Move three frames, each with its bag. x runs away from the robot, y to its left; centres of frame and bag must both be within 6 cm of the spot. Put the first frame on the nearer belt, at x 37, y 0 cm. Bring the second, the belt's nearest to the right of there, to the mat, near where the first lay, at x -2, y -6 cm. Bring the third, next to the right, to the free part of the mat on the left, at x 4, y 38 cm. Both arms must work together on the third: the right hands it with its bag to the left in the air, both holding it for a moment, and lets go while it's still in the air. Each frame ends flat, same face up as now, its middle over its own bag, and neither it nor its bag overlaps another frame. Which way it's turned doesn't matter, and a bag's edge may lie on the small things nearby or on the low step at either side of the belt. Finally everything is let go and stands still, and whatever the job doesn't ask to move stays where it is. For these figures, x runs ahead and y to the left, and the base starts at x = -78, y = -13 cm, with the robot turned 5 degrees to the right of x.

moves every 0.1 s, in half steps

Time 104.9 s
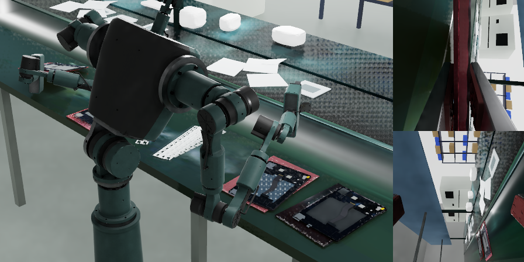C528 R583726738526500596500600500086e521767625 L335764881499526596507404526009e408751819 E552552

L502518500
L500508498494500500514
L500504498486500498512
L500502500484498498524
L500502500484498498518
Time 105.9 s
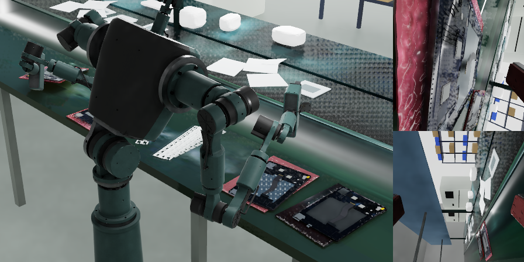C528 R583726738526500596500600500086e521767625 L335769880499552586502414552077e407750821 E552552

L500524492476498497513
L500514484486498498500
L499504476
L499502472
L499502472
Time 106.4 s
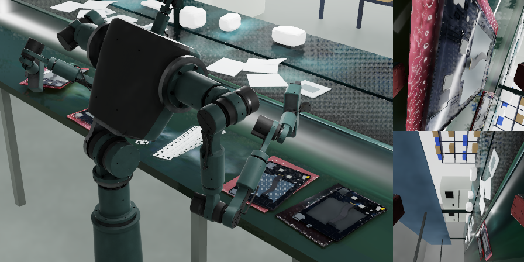C528 R583726738526500596500600500086e521767625 L335771875499559581499419559086e406751820 E552552

L499500472
L499500472
L499500478
L499466464
L501430448
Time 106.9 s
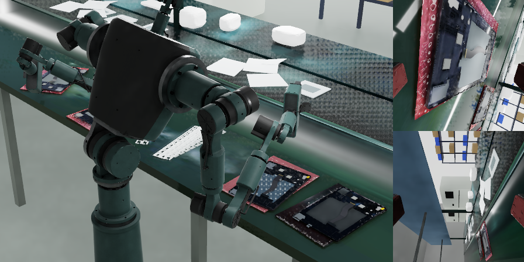C528 R583726738526500596500600500086e521767625 L336766866499559581500419559086e403752819 E552552

L501420444
L499422442
L497456468
L496488492
hold
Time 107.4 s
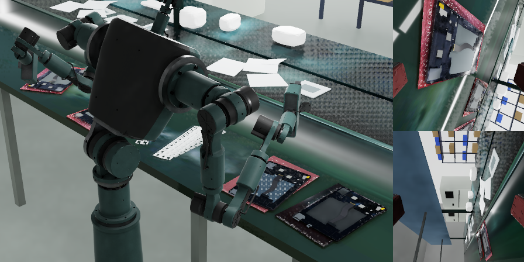C528 R583726739526500596500600500086e521767625 L335754857498559581500419559086e394750821 E552552

hold
hold
hold
hold
hold
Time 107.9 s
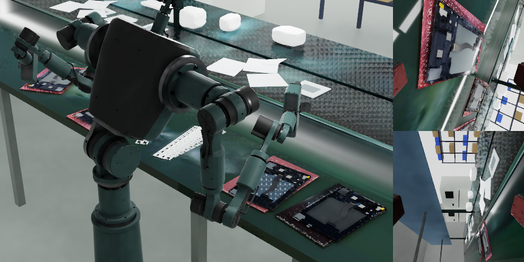C528 R583726739526500596500600500086e521767625 L335754857498559581500419559086e394750821 E552552

hold
hold
hold
hold
hold
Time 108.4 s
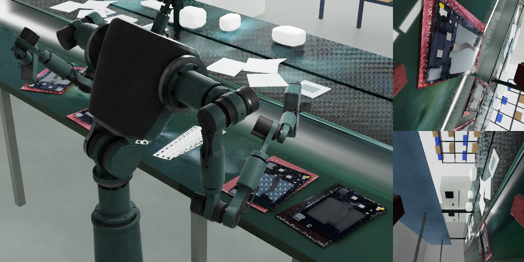C528 R583726739526500596500600500086e521767625 L335754857498559581500419559086e394750821 E552552

done
